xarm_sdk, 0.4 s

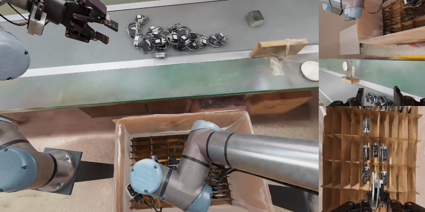R 33 106 14, 0 0 -100, -98 -21 0, 24. L 381 249 393, 12 -70 -70, -13 69 -71, 52. Camera 50 52 737, 35 10 -93, 12 -99 -6
right.set_servo_cartesian([33.3, 106.3, 14.2, -179.9, 0.0, -78.0])
right.set_gripper_position(231)
left.set_servo_cartesian([381.0, 249.1, 393.1, -134.8, -0.2, -169.9])
left.set_gripper_position(504)

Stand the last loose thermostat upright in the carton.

right.set_servo_cartesian([32.3, 103.3, -36.5, -180.0, -0.4, -77.7])
right.set_gripper_position(1)
left.set_gripper_position(501)
